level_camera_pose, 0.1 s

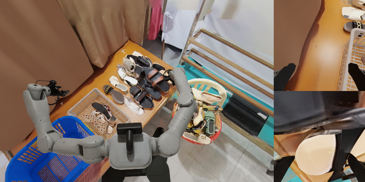R 289 1244 763, 0 93 37, -37 -34 86, 81. L -579 1049 563, 25 81 53, 89 1 -45, 82. Camera 1349, -2 89 46, 100 2 0
R572811441500593537463466586081 L355762391525581553589501455082

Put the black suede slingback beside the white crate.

R572811441500593537464465586078
